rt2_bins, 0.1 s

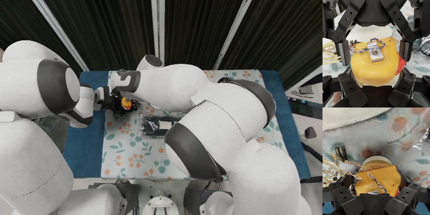R 470 199 40, -11 40 -91, -97 -26 1, 85. L 464 207 21, 22 -82 -53, -97 -26 0, 71. Camera 86 17 859, 40 2 -91, 6 -100 0

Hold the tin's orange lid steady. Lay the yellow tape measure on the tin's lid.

0 128 128 129 128 128 128 1 128 128 128 128 128 128 145
